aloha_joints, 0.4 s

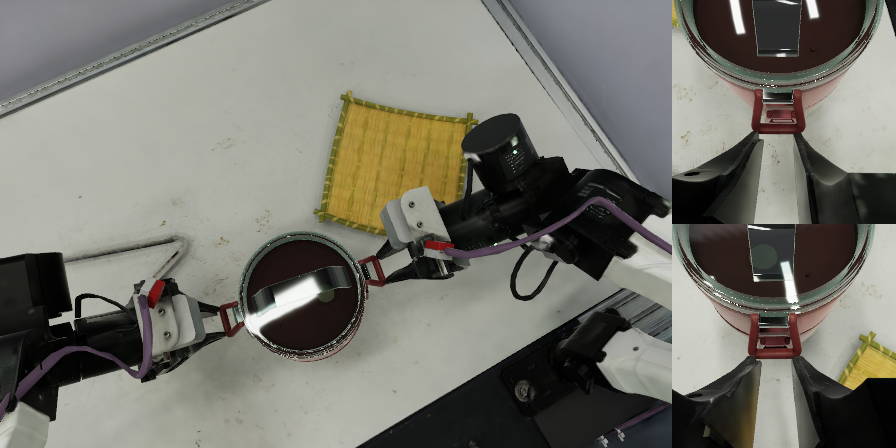R joints 15 67 48 -33 -52 -43, 228 -118 167, 15 86 -48, 98 -18 -1, 22. L joints -16 94 73 -59 62 77, 267 95 166, -16 -86 -48, -98 18 1, 22. Camera 158 2 775, 23 -14 -96, -48 -88 1
[-0.272, 1.649, 1.280, -1.028, 1.077, 1.348, 0.25, 0.269, 1.165, 0.839, -0.582, -0.912, -0.759, 0.25]

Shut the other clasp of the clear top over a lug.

[-0.312, 1.644, 1.226, -0.917, 1.077, 1.275, 0.25, 0.320, 1.184, 0.801, -0.477, -0.882, -0.698, 0.24]
